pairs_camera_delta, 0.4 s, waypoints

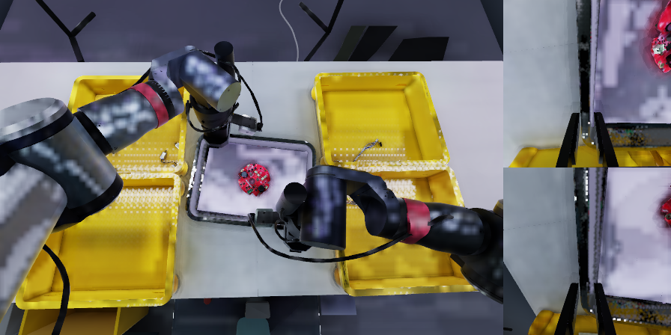R 108 157 567, -3 40 92, 10 -91 40, 18. L -90 -95 640, -1 29 96, -9 95 -29, 16. Camera 619, 2 -29 -96

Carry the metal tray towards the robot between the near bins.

R: position x=+14 y=-18 z=-72 rotation rx=-0.2 ry=-1.4 rz=-4.1 grip=-18 | L: position x=-5 y=-3 z=-78 rotation rx=+0.3 ry=-1.6 rz=-4.0 grip=-16
